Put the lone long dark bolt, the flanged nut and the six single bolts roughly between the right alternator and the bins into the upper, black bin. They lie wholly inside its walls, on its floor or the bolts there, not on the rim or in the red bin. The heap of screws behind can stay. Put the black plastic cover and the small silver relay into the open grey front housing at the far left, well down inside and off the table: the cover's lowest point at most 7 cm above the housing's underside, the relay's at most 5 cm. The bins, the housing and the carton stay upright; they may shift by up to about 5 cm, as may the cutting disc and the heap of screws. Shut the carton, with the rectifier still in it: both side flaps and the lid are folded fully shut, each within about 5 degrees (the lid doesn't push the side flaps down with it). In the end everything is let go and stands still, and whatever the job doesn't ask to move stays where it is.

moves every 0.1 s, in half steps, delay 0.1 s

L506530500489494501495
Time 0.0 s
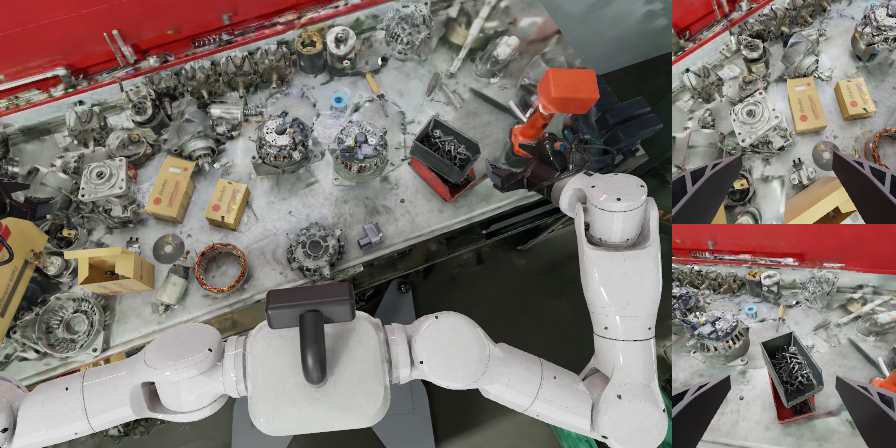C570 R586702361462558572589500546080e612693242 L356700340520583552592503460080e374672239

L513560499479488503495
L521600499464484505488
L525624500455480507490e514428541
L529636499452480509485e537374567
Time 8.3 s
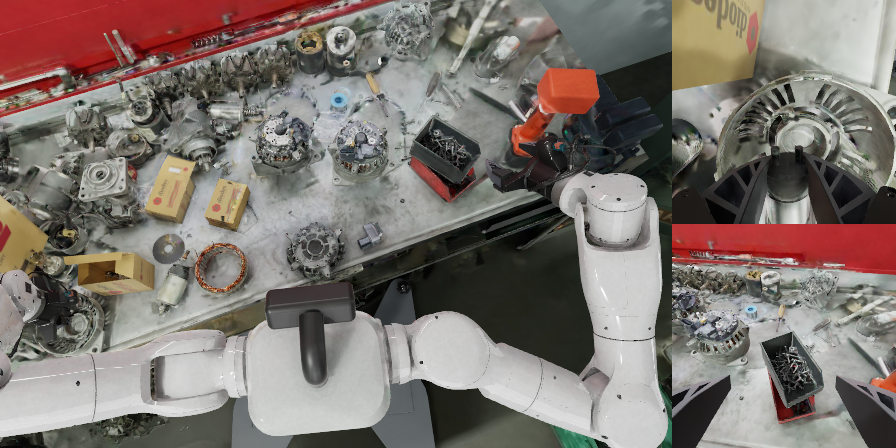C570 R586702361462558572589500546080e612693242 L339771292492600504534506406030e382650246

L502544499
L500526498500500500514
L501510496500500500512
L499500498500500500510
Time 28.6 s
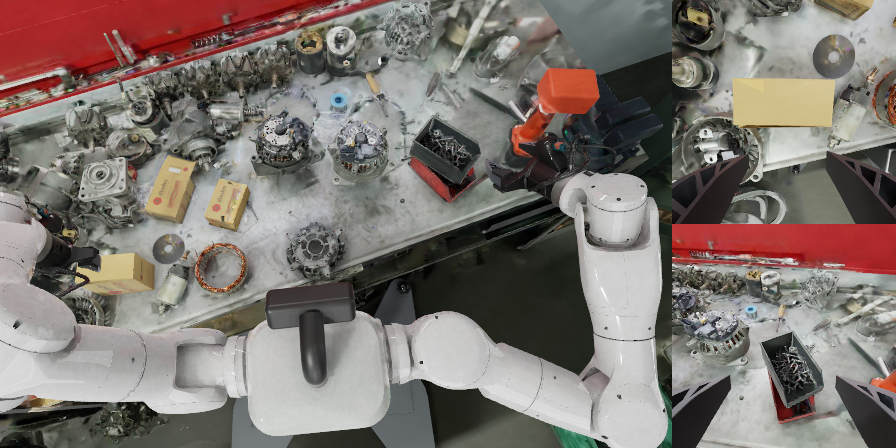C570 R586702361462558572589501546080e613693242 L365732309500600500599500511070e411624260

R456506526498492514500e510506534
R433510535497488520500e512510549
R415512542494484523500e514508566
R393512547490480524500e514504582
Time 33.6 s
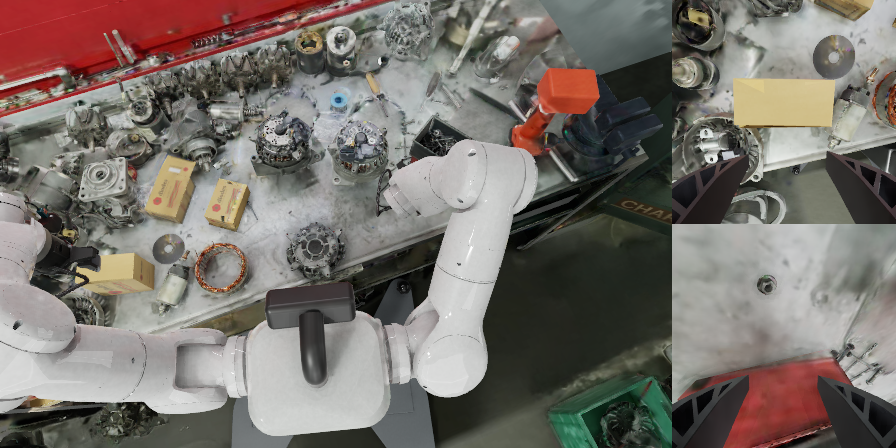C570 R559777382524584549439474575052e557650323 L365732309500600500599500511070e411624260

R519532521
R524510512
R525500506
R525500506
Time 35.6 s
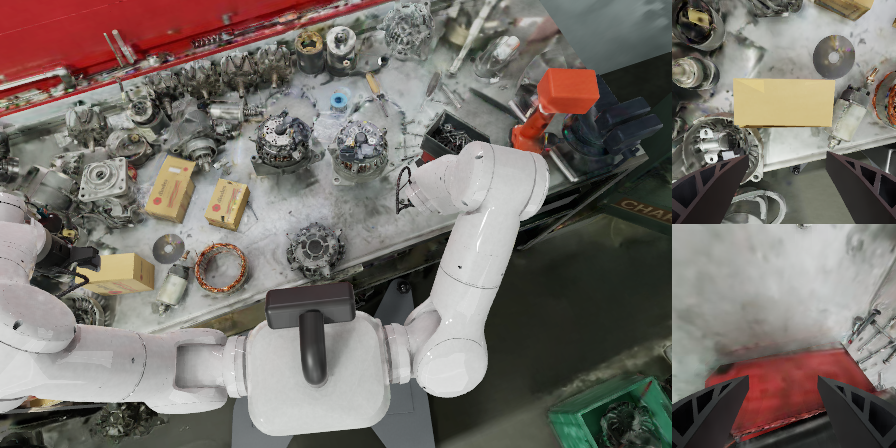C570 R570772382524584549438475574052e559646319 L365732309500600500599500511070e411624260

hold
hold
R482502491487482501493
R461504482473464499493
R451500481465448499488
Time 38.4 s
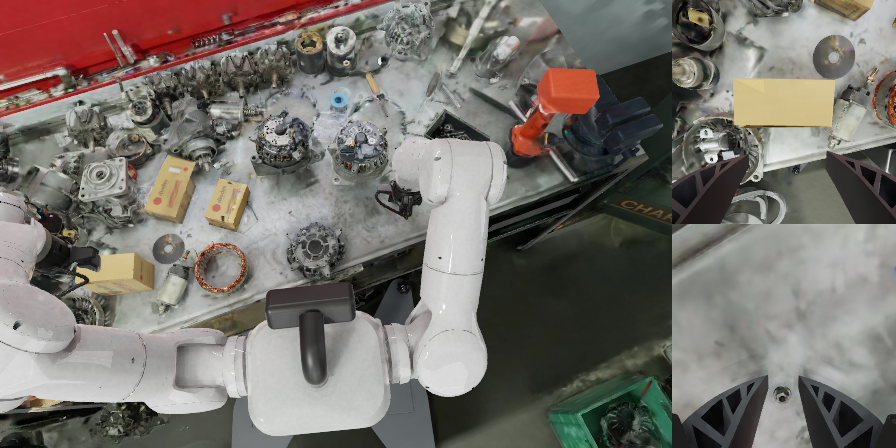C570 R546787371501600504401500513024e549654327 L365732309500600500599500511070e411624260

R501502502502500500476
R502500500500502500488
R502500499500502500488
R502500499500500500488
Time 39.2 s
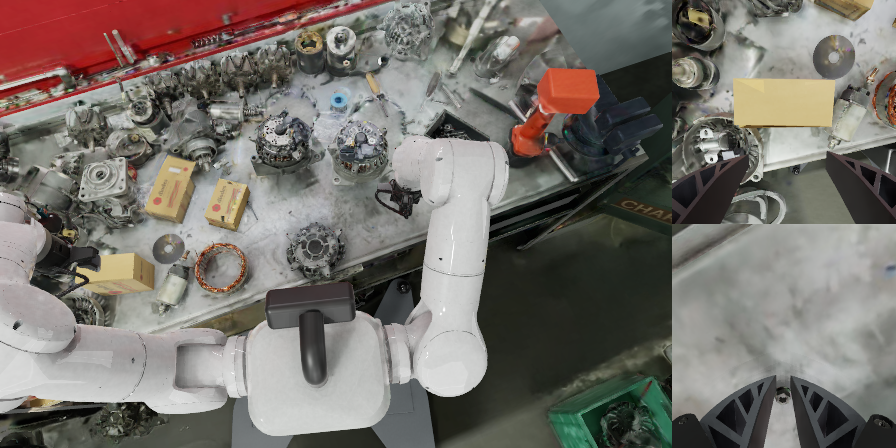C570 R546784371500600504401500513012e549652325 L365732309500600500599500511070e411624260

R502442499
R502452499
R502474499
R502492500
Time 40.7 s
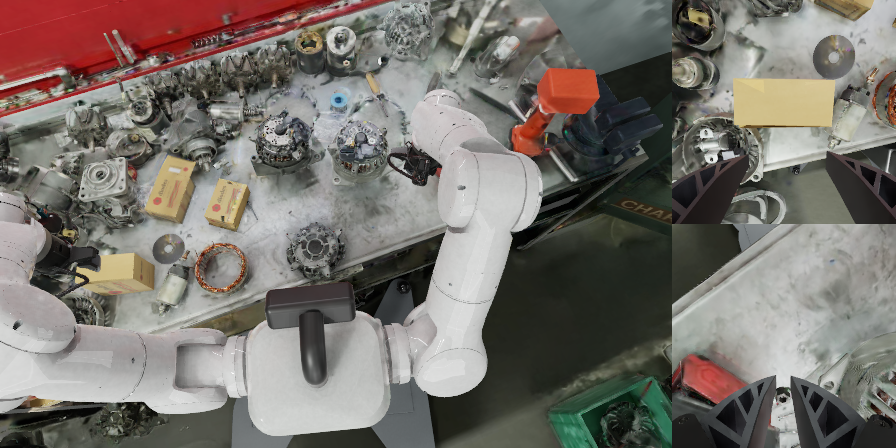C570 R552749378499600506403497525012e552636311 L365732309500600500599500511070e411624260

R580444601505524503490
R584482600505524503490
R581508597507526504490e541574556
R562550565503520503490e543574548
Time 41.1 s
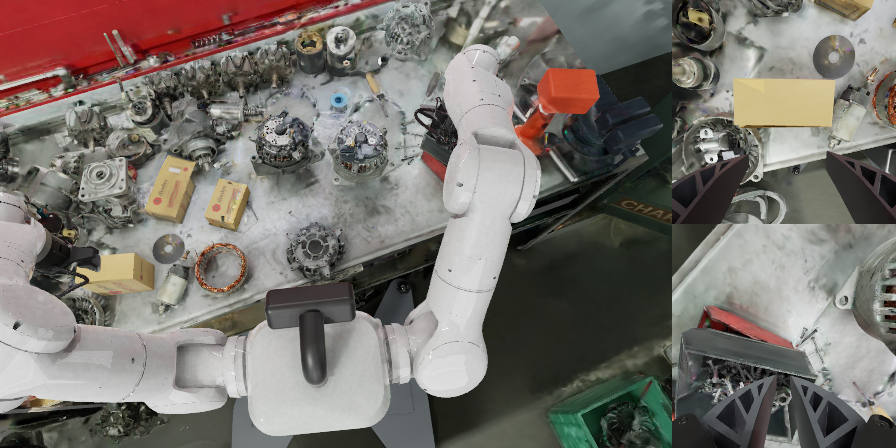C570 R565740395497600509408494538012e555642317 L365732309500600500599500511070e411624260

R534574544503512505490
R513582520501508502490
R506574510501506502490
R500542502501502502514
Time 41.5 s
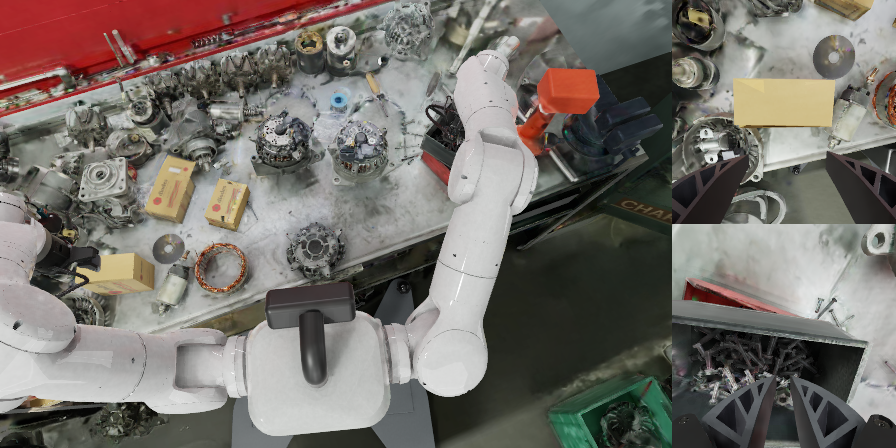C570 R574754405497599511413492549012e561656326 L365732309500600500599500511070e411624260

R500514500500500500511e515508500
R500498502500500500508
R497498503
hold
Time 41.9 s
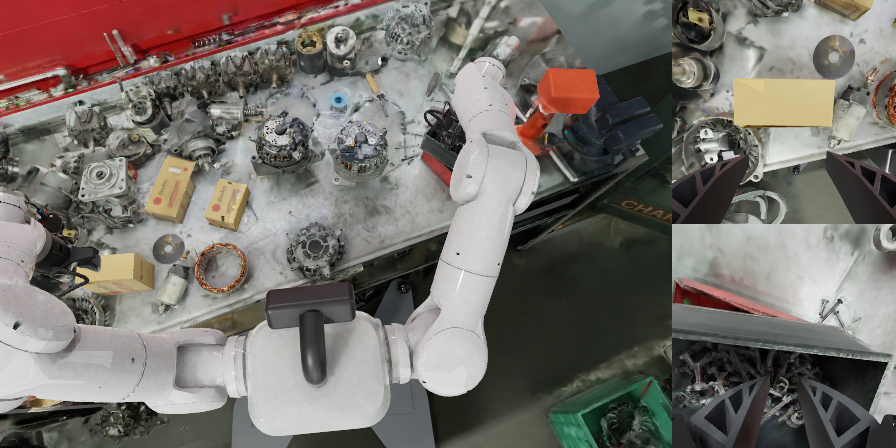C570 R574758405497599511413492549021e562658326 L365732309500600500599500511070e411624260

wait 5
R500468500502502500500
R498438500504506499500
R484400496511510499500
R470382488513514499500
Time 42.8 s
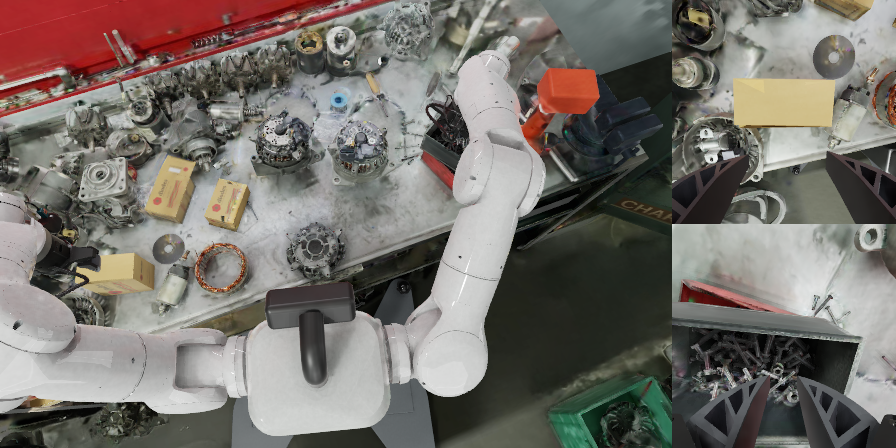C570 R573749405496599514415490552021e562653323 L365732309500600500599500511070e411624260

R432420474521522499494e477410430
R402472463526530496494e462418430
R409542454516520500494
R442580469510512501500
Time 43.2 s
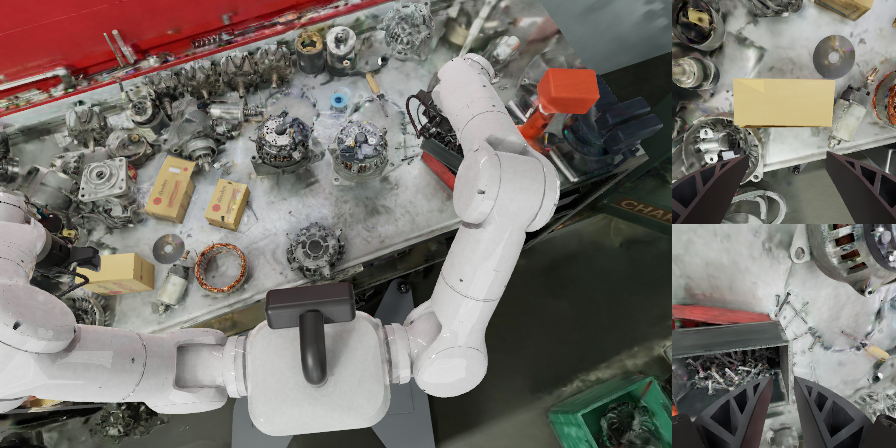C570 R562736402501596528425482563016e558638312 L365732309500600500599500511070e411624260

R473602477502508500500
R481602485500504500500
R492600492
R496602493500502500500
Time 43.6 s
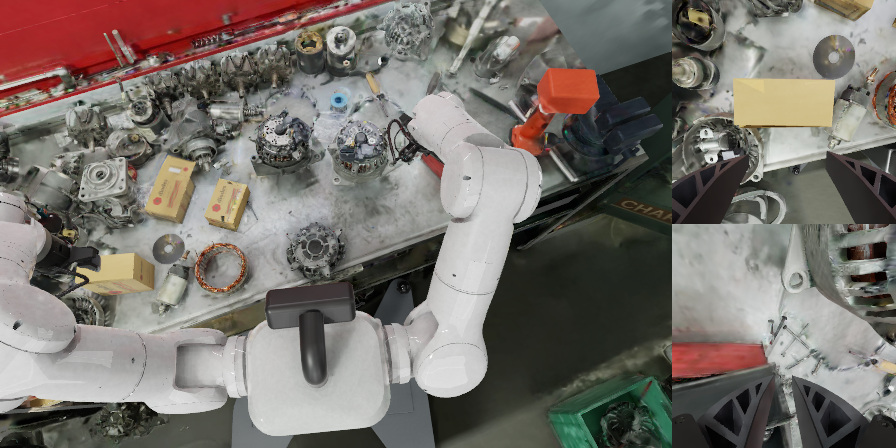C570 R554756398503594534430478567014e554642317 L365732309500600500599500511070e411624260

R499592496
R499584496502500500500
R498548500e488528522
R499518496e488510507
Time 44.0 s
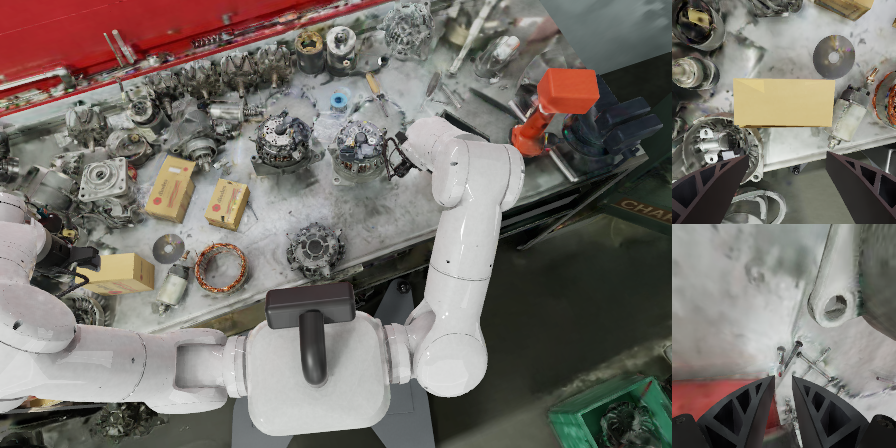C570 R554773397503593536430476568014e553650324 L365732309500600500599500511070e411624260

hold
hold
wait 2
R502518507
R503536513
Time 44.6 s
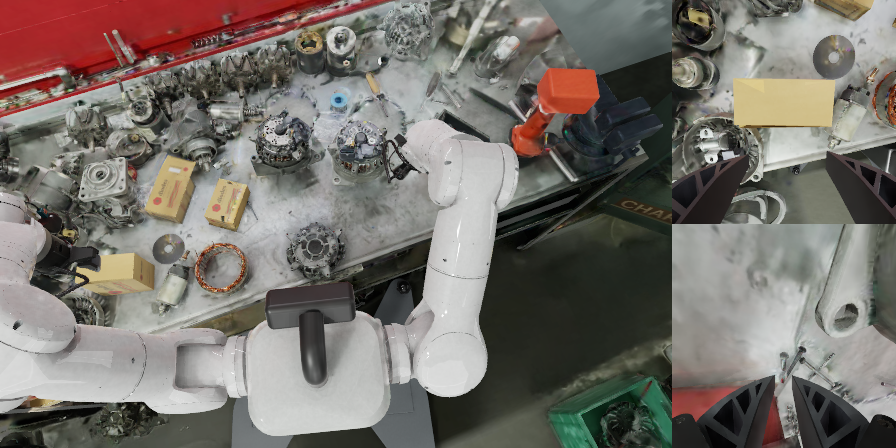C570 R554774398503593536430476568014e552652325 L365732309500600500599500511070e411624260

R502548515
R501550519
R502542517
R500532515
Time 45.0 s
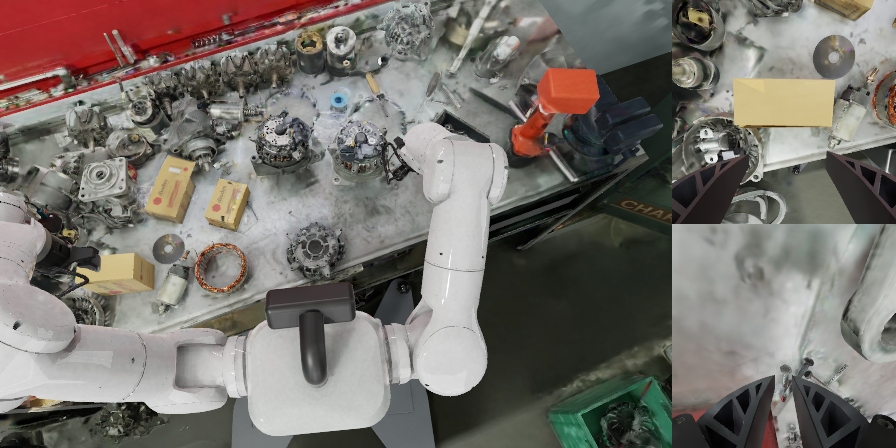C570 R554783401503594535430477568014e551659329 L365732309500600500599500511070e411624260

R500520508
R500516502
R500508502500502500485
R498504500500500500485
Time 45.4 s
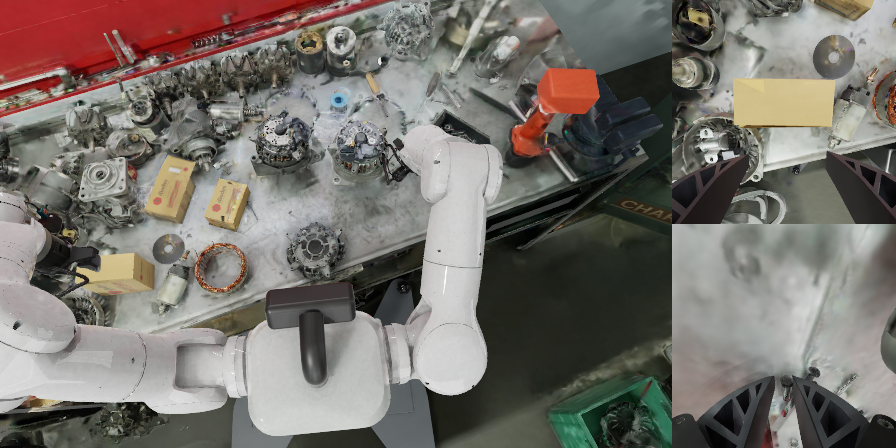C570 R554787402503593536430476567009e551663331 L365732309500600500599500511070e411624260

R499502498498500500495
R499502498498500500495
R498502500500500500495
R497492495
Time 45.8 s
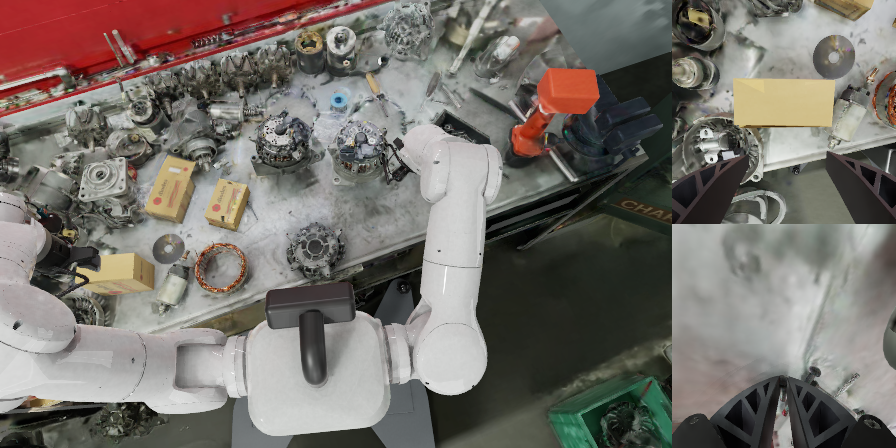C570 R555787402503594535430477568005e551663331 L365732309500600500599500511070e411624260

R498480493
R497458487
R499442481
R501442482
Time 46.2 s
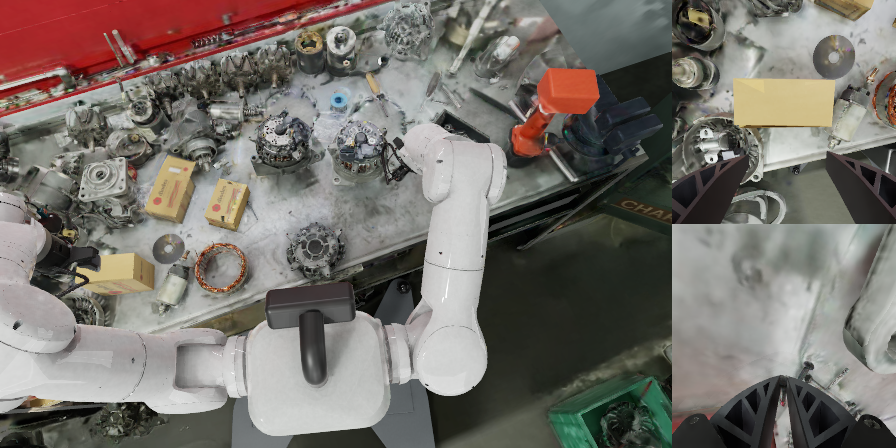C570 R554783400503594535430477568005e551659329 L365732309500600500599500511070e411624260

R503448482
R503472488
R503490497
hold
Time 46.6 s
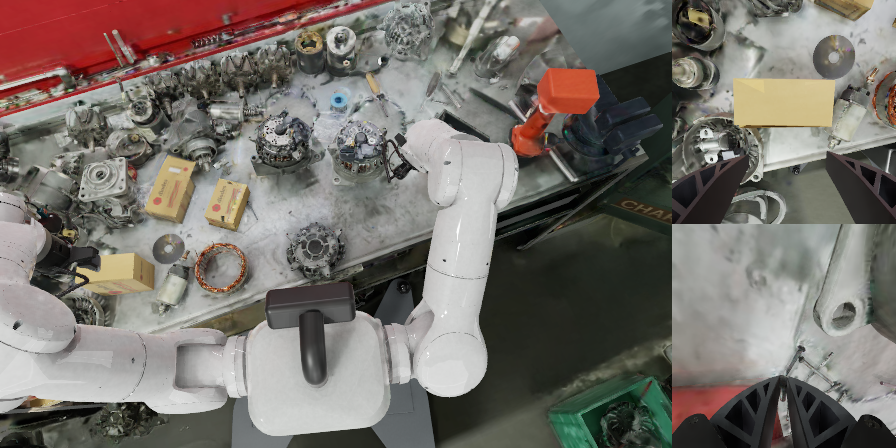C570 R554774397503593536430476568005e551651324 L365732309500600500599500511070e411624260

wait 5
R500466500
R500434500
R499394506
R500376502
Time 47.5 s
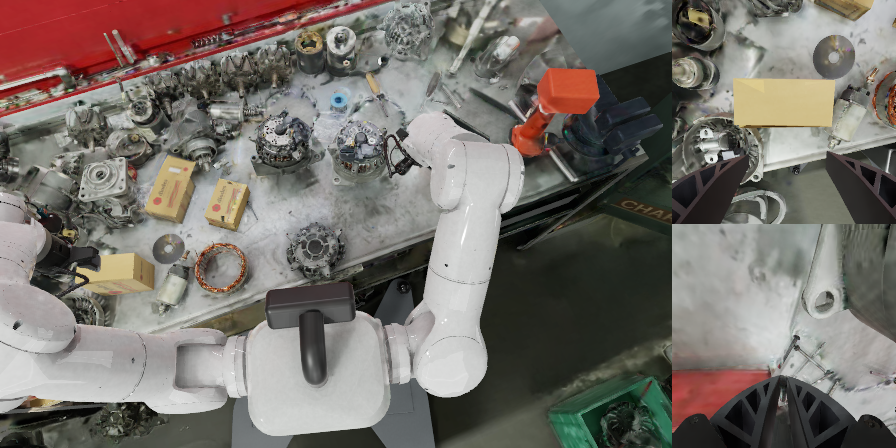C570 R554767397503594535430477568005e552647322 L365732309500600500599500511070e411624260

R509366506
R520370503500500500495
R549384502
R576396503500500502495
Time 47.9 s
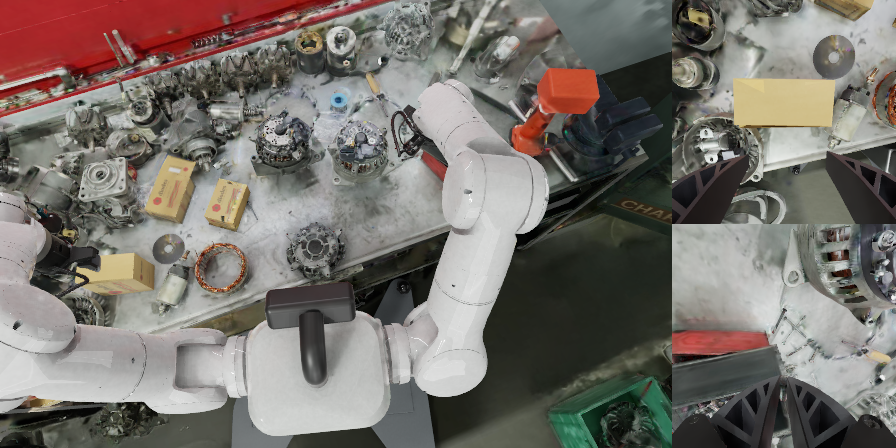C570 R557739396503594534429478567005e554635309 L365732309500600500599500511070e411624260

R608452499
R624496501500500502495
R598550494
R569576497
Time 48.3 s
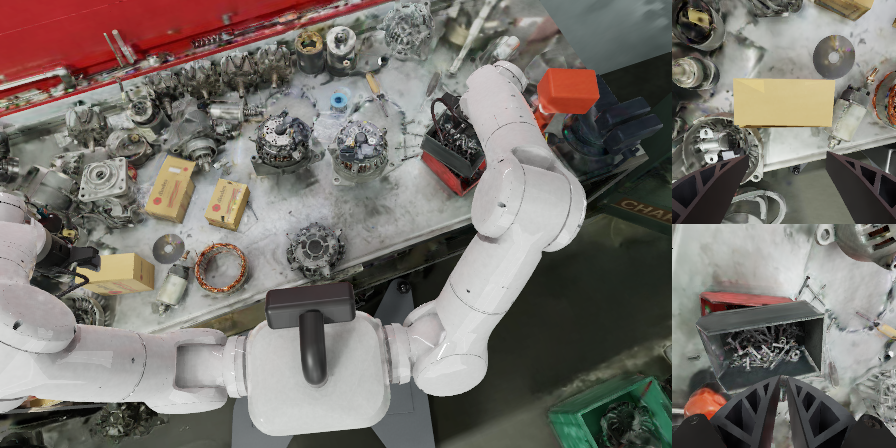C570 R574730396502595532428479566005e562633304 L365732309500600500599500511070e411624260

R538594495
R526596496498502501495
R509588496
R502578499
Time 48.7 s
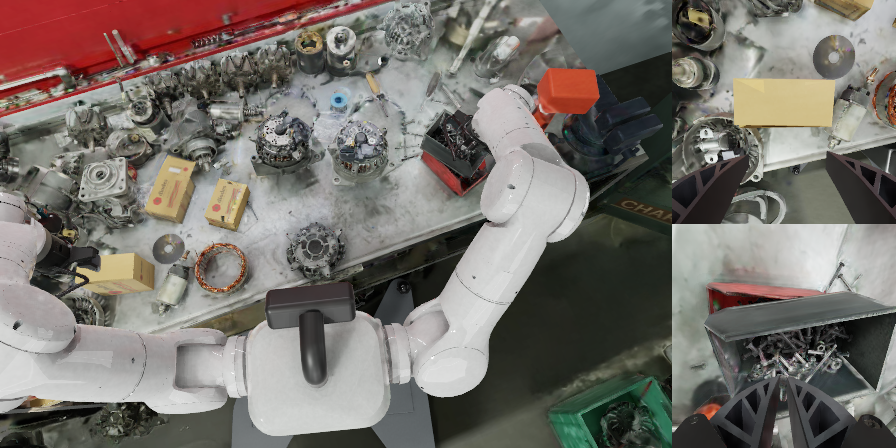C570 R585747396502595532429479567005e568640311 L365732309500600500599500511070e411624260

R498544501500500502514
R498516500498500501511e493508511
R499498504500500500508e491500504
hold
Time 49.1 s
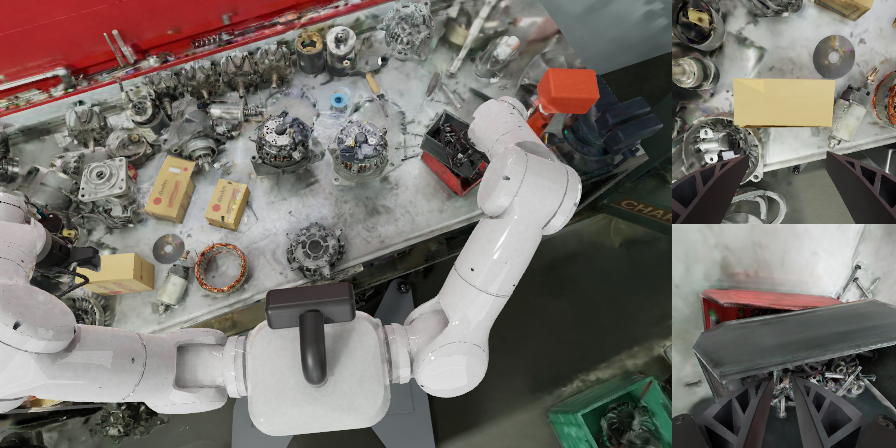C570 R585757395502595531429479568015e569645315 L365732309500600500599500511070e411624260

hold
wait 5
R485484511
R472468520
R457462530499524510500
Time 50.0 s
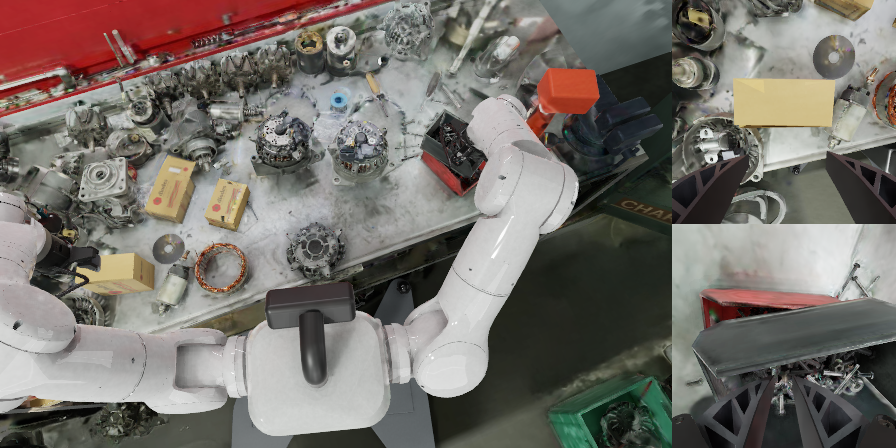C570 R584755396502595530430480568015e567645315 L365732309500600500599500511070e411624260

R454466534497550518500
R447470538495562521505
R442470541495566521505
R434470547495568521506
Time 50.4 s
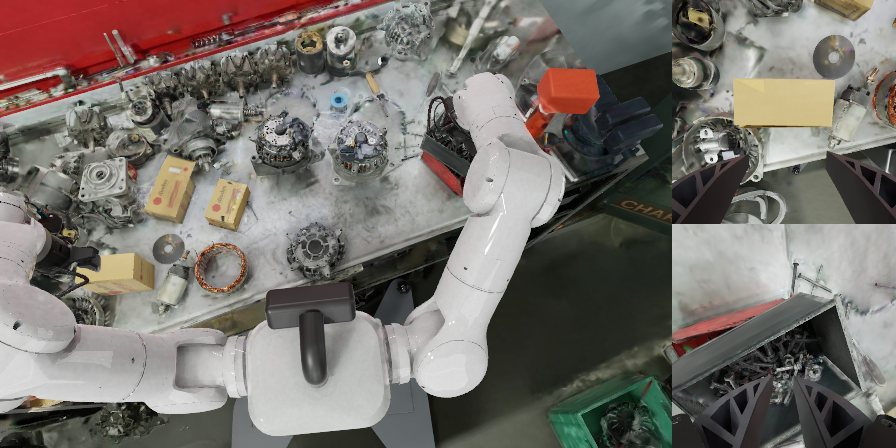C570 R576750401501596527458476587016e564645317 L365732309500600500599500511070e411624260

R428472550494568523500
R430484548496566524505
R437494544496568524500
R447514538494564523500
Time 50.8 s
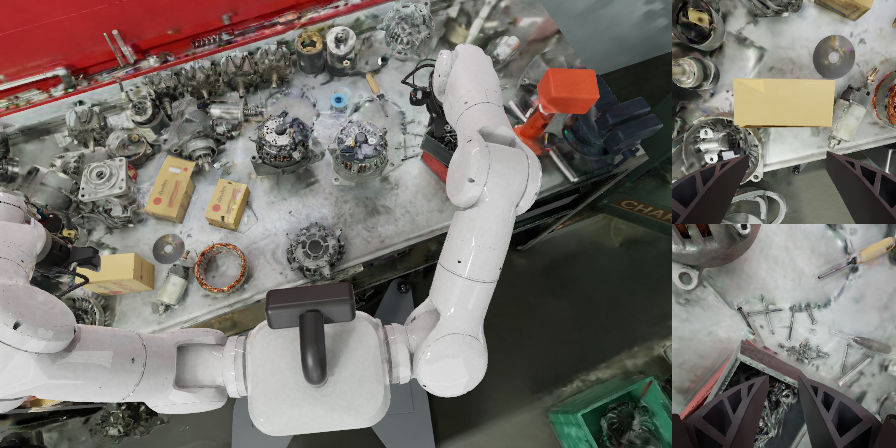C570 R562745411498597523518478596024e559652324 L365732309500600500599500511070e411624260

R450528535495560521500
R460556527495544513500
R465574524498528508500
R478588513496520507500
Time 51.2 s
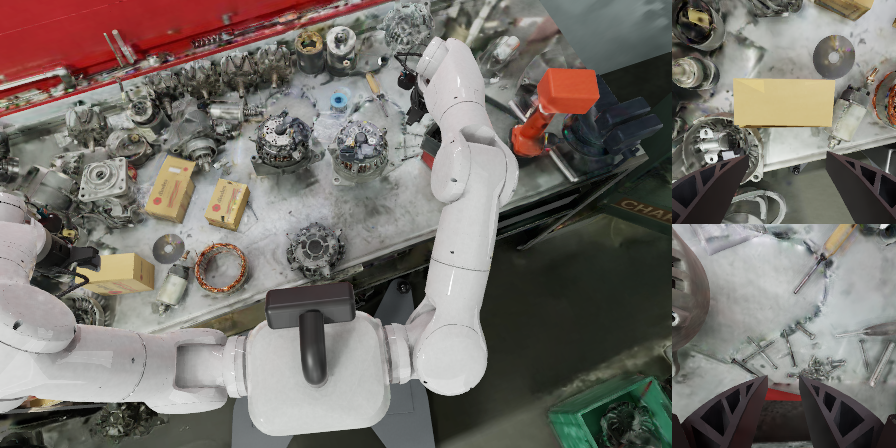C570 R554751417494598521554485583024e556662330 L365732309500600500599500511070e411624260

R486590505496516507500
R495582503499514504500
R498572500499514504500
R498538500499508504500
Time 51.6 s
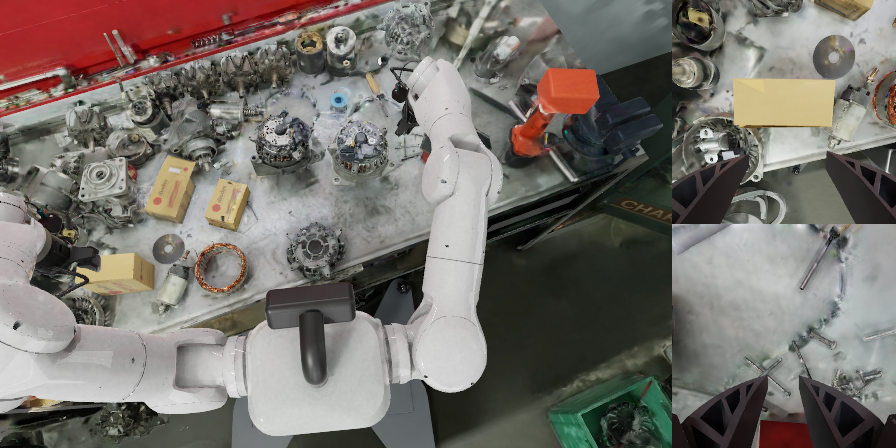C570 R551770419493598520566489575024e555675334 L365732309500600500599500511070e411624260

R500512500
R499496504
hold
hold
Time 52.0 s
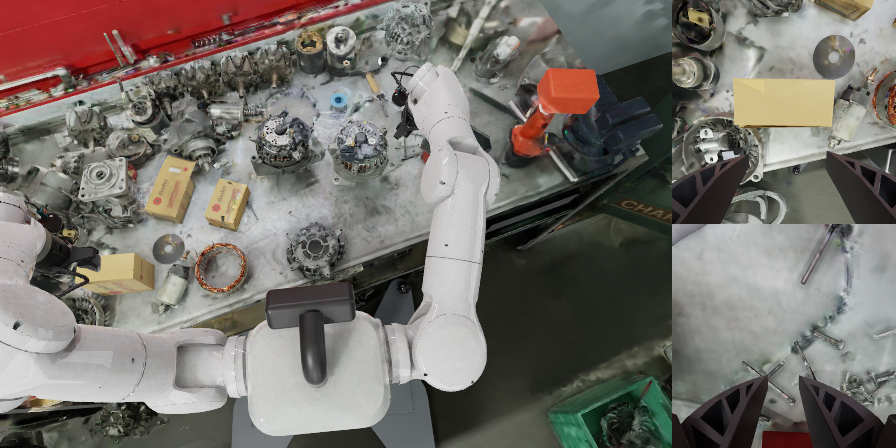C570 R551773419492598520568490573024e555679335 L365732309500600500599500511070e411624260

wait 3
R499518504498498500500
R500536506496498501500
R498550501
R498550500
R492544498
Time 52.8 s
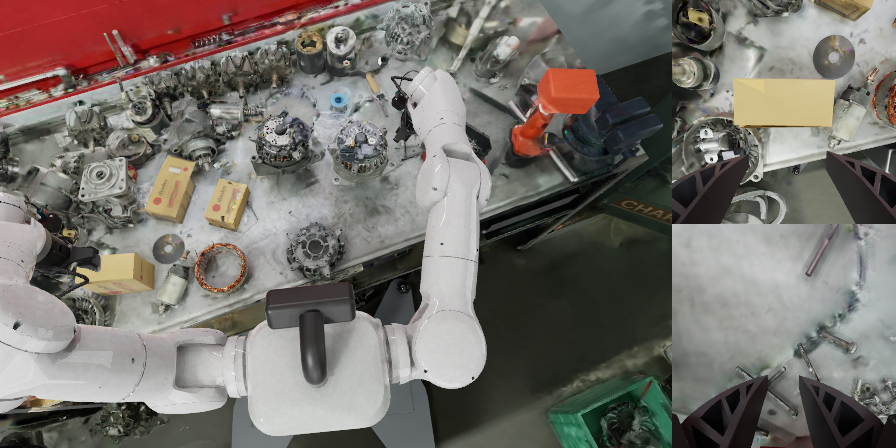C570 R551781419492598518567492574024e554686336 L365732309500600500599500511070e411624260

R490538499
R491522502
R494508500
R496500501500500500475
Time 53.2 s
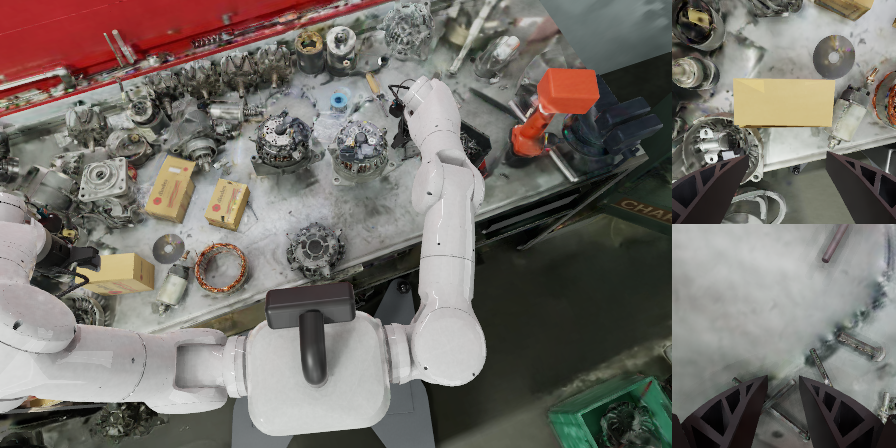C570 R551787419492598518567492574024e553692336 L365732309500600500599500511070e411624260

R496500501500500500475
R496500501500500500487
hold
hold
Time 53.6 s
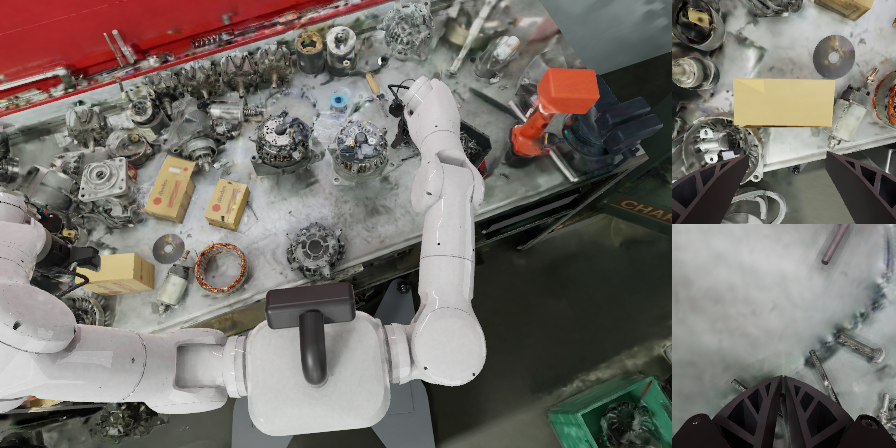C570 R550787419492598518567492574003e553692336 L365732309500600500599500511070e411624260

hold
R502484500
R506468501
R509452504
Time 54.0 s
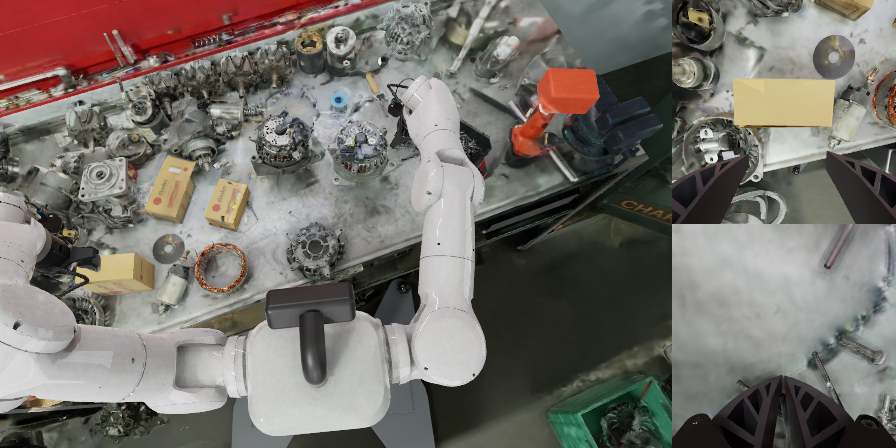C570 R550786419492598518567493574003e553691336 L365732309500600500599500511070e411624260

R511450505
R509454504
R510458502
R508476500
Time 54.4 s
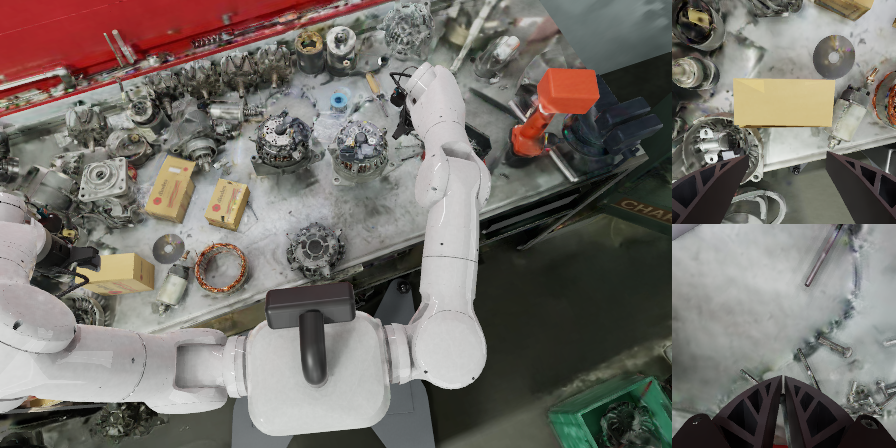C570 R550776420491598518567492574003e553684336 L365732309500600500599500511070e411624260

R506492500
R507502498
R506500500
R506500500
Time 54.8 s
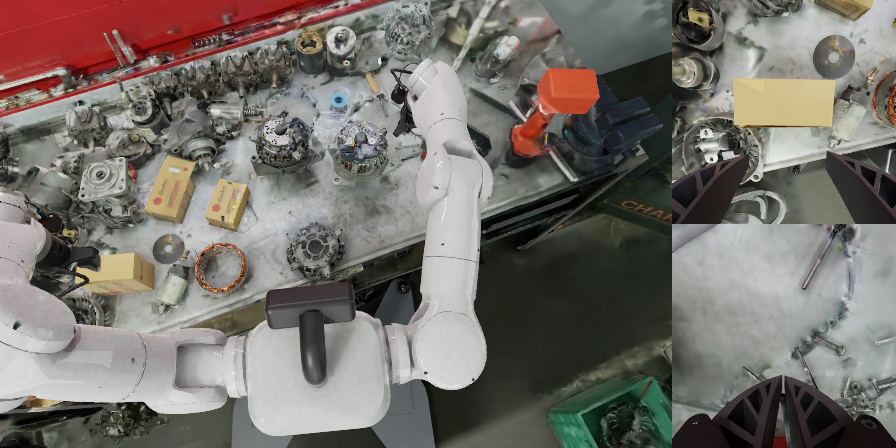C570 R550773420491598518567492574003e554683336 L365732309500600500599500511070e411624260

R506502500
R504502499
hold
hold
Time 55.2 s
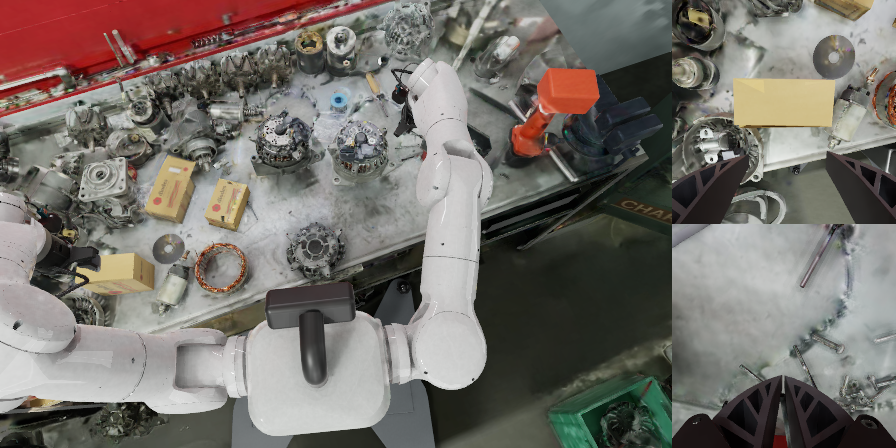C570 R551774420492598518567492574003e554682335 L365732309500600500599500511070e411624260

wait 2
R500468500
R500436500
R501396502
R502378499
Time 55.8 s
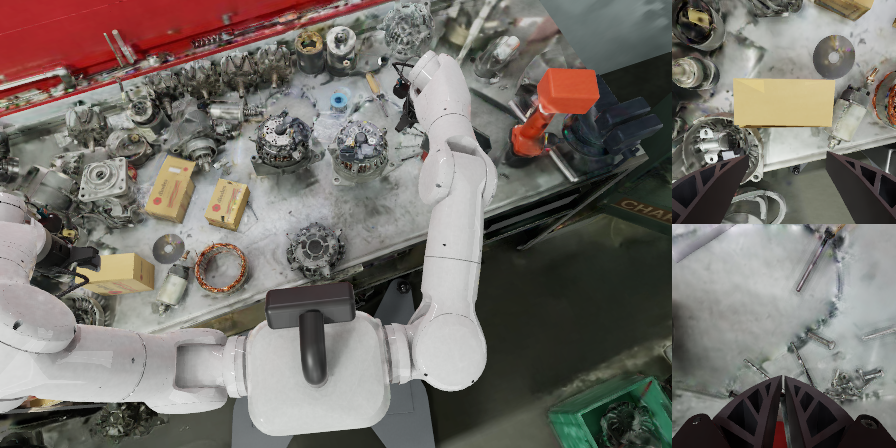C570 R551765420492598517567493574003e554677334 L365732309500600500599500511070e411624260

R518372492504500499497
R534378482
R569440458
R591496443502502499497
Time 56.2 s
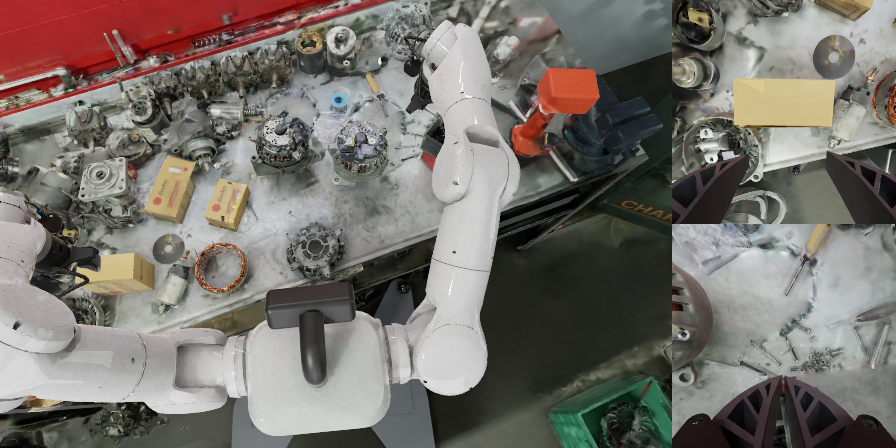C570 R556742417492598520567490574003e558661329 L365732309500600500599500511070e411624260

R595550433
R581570440500500498497
R552574459e532504489
R524564477
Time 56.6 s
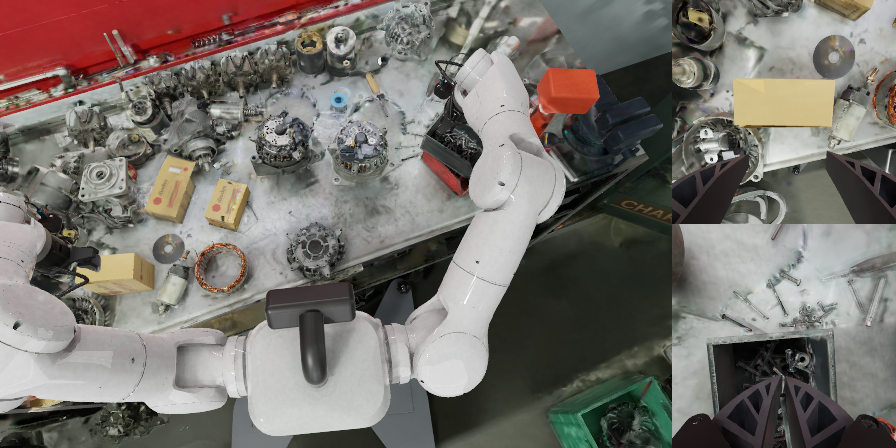C570 R573749407495598521567488573003e569655322 L365732309500600500599500511070e411624260

R506534493500500502521
R501514496500500502521
R498500501502500500515
hold
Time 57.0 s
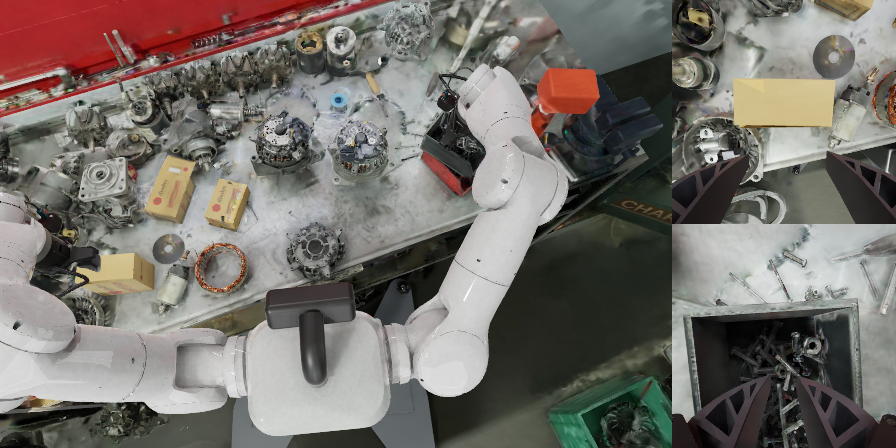C570 R576757404494598520567489573020e571657322 L365732309500600500599500511070e411624260

hold
hold
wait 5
R498474501500498500500
R498450501498496500500
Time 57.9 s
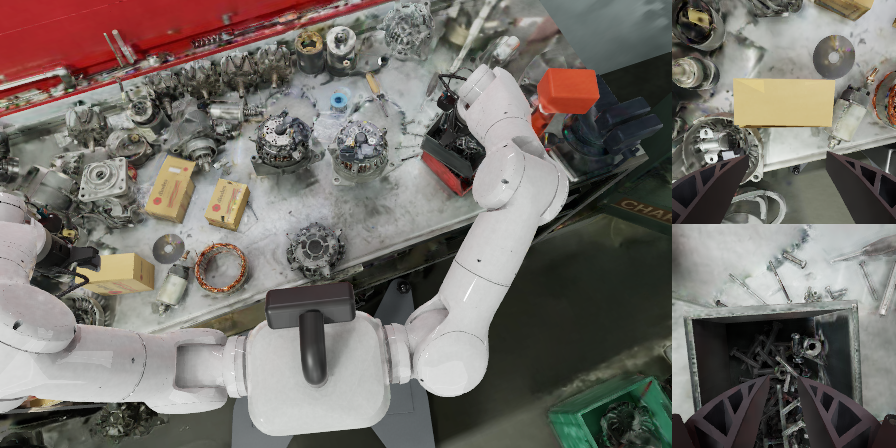C570 R576756404494598521567489573022e571656322 L365732309500600500599500511070e411624260

R487418509497490495500
R474400514498486493500
R438440532498478491500
R413492542494472490500
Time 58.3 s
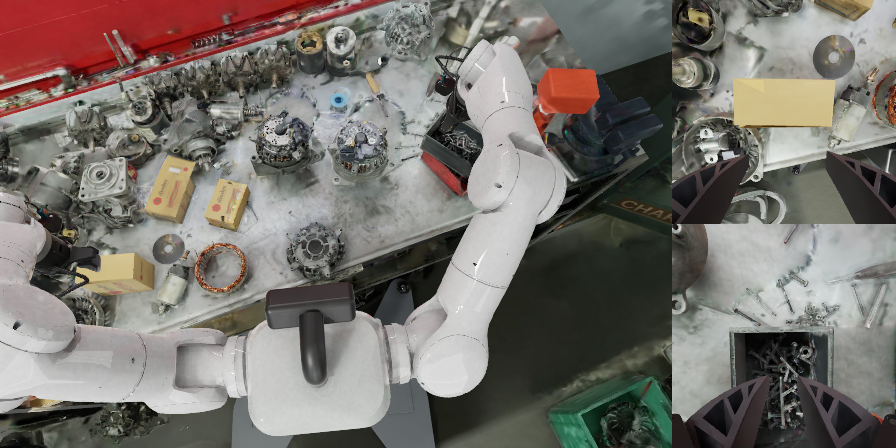C570 R573743405494598518562490578022e568652321 L365732309500600500599500511070e411624260

R404550535492470492505
R417572535494472490505
R443586521493482494500
R459584516497488497500
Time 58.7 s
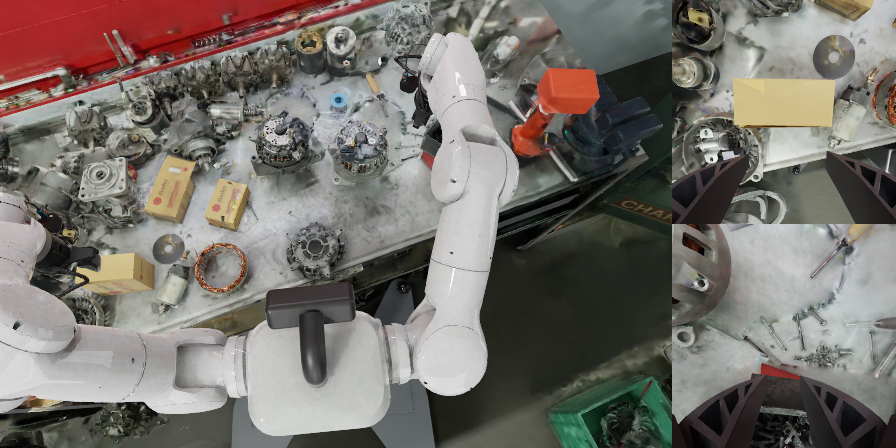C570 R557748412497599513546490588026e556661329 L365732309500600500599500511070e411624260

R479584509499492498500
R482584506499492498500
R489576501
R492566500498496500500
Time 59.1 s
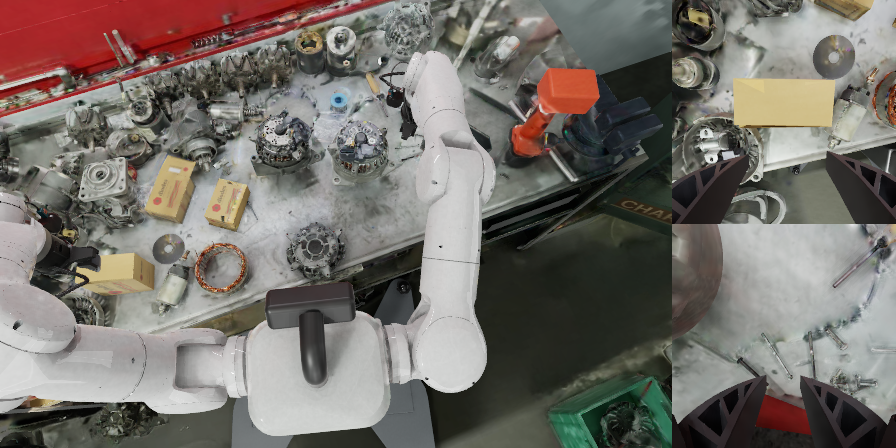C570 R551767415498599511539490591026e551674334 L365732309500600500599500511070e411624260

R494536500
R496512501
R496498501
R496502499
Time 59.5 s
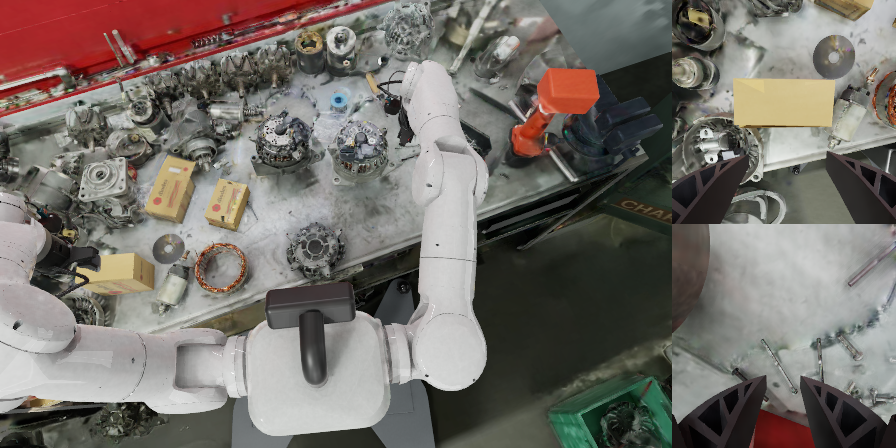C570 R551773415498599511538491592026e551679335 L365732309500600500599500511070e411624260

hold
hold
hold
hold
hold
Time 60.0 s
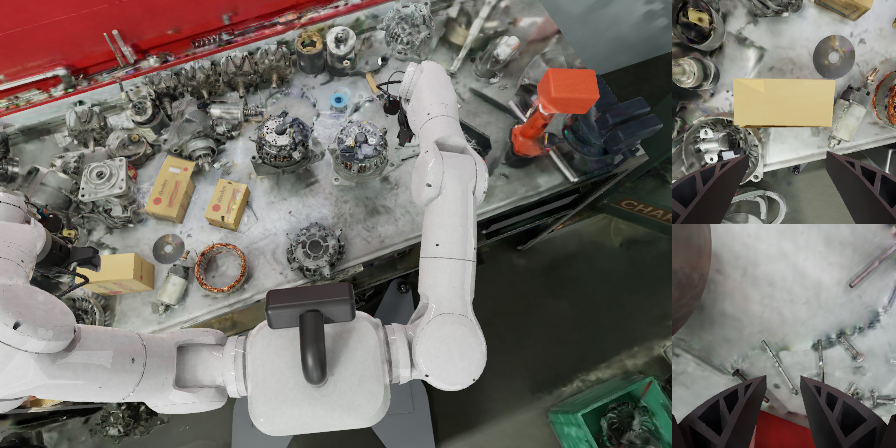C570 R550773415498599511538491592026e550680335 L365732309500600500599500511070e411624260

hold
R500518500
R500536500
R500552500500502500500
R500554502
R500544500
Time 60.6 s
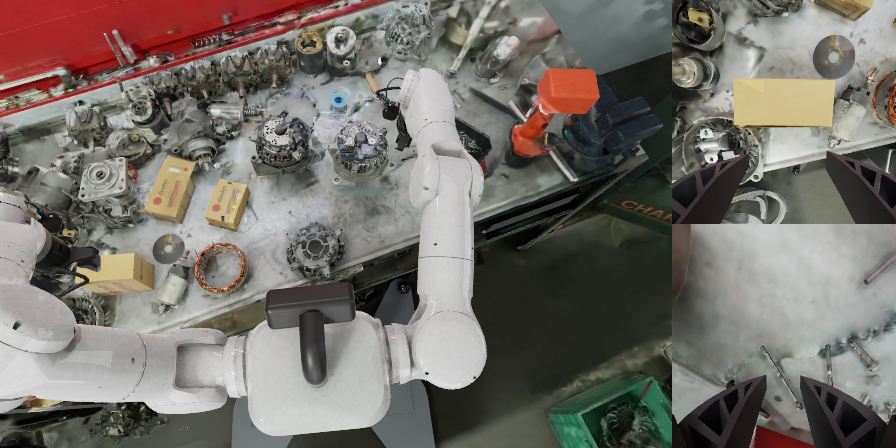C570 R550781415498599511538491592026e550685336 L365732309500600500599500511070e411624260

R500534502
R499520504
R498516500
R500506500500502500473
